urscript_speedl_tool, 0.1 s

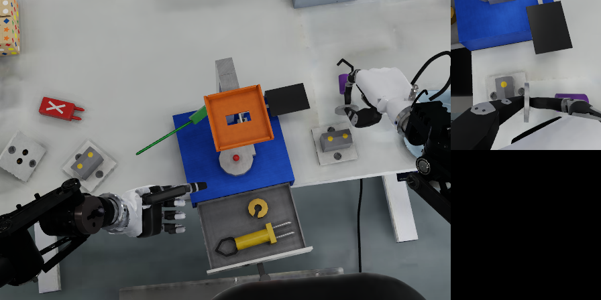R 211 1072 397, -53 85 -2, -4 0 100, 4, tips -15 131 189, -17 164 199, -26 128 150, -48 134 144, -69 139 137. L -42 1047 250, 84 9 54, -21 97 15, 38, tips 57 126 193, 60 186 202, 60 136 146, 80 139 136, 101 145 128. Camera 1181, 0 96 29, 100 0 0

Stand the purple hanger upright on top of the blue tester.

speedl(in_tool([0.017, -0.034, 0.002, 0.10, -0.06, -0.14]), a=5) # right
rq_move(255) # right
set_thumb([0.000, 0.000, 0.000]) # right
set_index([0.000, 0.000, 0.000]) # right
set_middle([0.000, 0.000, 0.000]) # right
set_ring([0.000, 0.000, 0.000]) # right
set_little([0.000, 0.000, 0.000]) # right
speedl(in_tool([0.029, -0.006, 0.053, 0.02, 0.05, -0.14]), a=5) # left
rq_move(159) # left
set_thumb([0.000, 0.000, 0.000]) # left
set_index([0.000, 0.000, 0.000]) # left
set_middle([0.000, 0.000, 0.000]) # left
set_ring([0.000, 0.000, 0.000]) # left
set_little([0.000, 0.000, 0.000]) # left
